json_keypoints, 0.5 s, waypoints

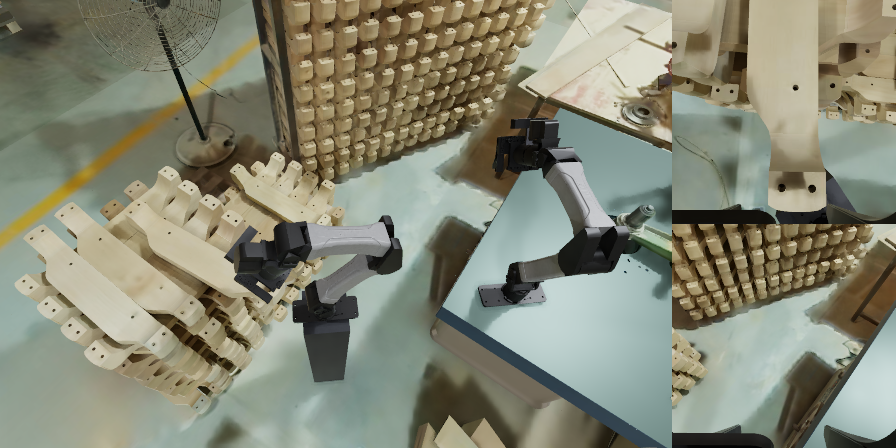R 332 -299 234, 74 -2 -67, -2 -100 1, 74. L 2 425 209, 22 41 -88, 84 -54 -4, 74. Camera -394 301 1109, 54 -5 -84, -9 -100 1
{"right": {"points": [242.9, -296.5, 314.0, 332.8, -252.2, 232.9, 331.2, -346.2, 234.3]}, "left": {"points": [-23.9, 375.4, 314.9, 42.0, 399.6, 206.8, -37.3, 450.0, 210.6]}}

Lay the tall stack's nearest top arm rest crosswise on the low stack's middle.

{"right": {"points": [243.0, -296.5, 313.6, 332.6, -252.3, 232.3, 331.0, -346.3, 233.7]}, "left": {"points": [-21.0, 380.7, 311.5, 48.9, 401.3, 205.2, -29.3, 453.0, 205.2]}}
